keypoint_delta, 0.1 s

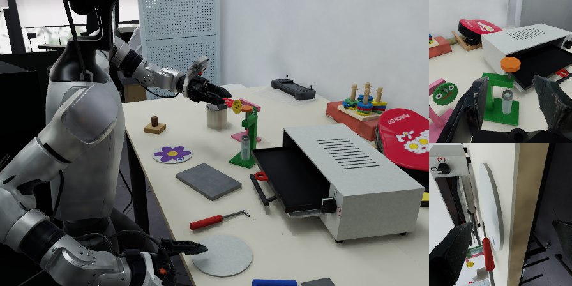R -35 521 568, 86 31 40, -29 95 -12, 83. L 26 334 1004, 90 18 -40, -40 -2 -92, 49. Camera 510, 0 42 91, 100 0 0

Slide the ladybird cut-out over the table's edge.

R515505520508517483495513483 L500500500498500496502500504
